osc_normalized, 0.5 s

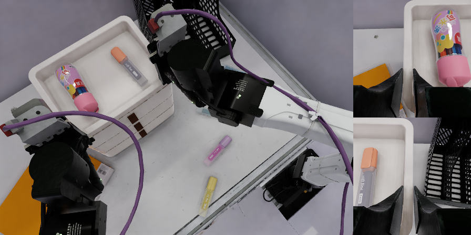R 471 -131 284, 96 0 -29, 0 -100 0, 14. L 458 129 286, 97 -2 -26, -2 -100 -1, 14. Camera 211 0 753, 22 -16 -96, -60 -80 -1

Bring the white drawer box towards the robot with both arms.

[0.004, -0.005, -0.080, 0.002, -0.005, 0.003, 1.00, 0.000, 0.000, -0.082, 0.007, -0.011, -0.001, 1.00]
